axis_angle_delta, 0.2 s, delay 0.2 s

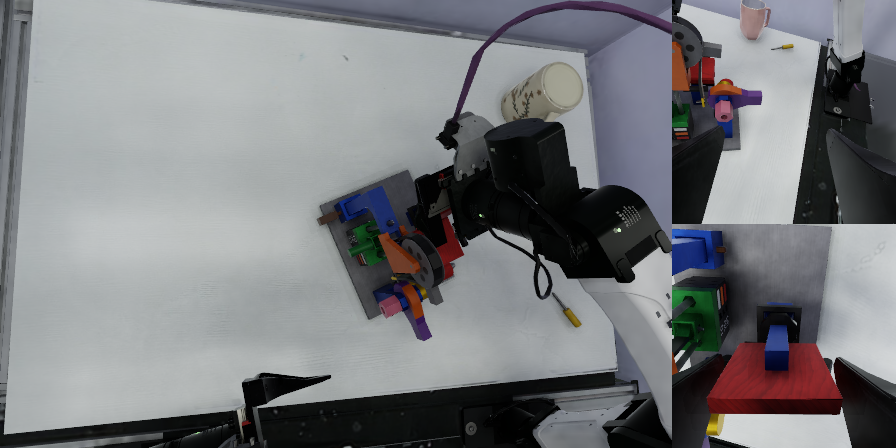R 383 -99 161, 34 16 -93, 42 -91 0, 81. L 142 108 277, 21 -98 5, -96 -19 19, 76. Camera 297 199 700, 12 -23 -97, -2 -97 23

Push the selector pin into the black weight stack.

right position: -2.2 -0.8 2.7; rotation: 0.58 -0.81 -0.01 0.9; gripper: 8.2
left position: 0.0 0.0 0.0; gripper: 7.6
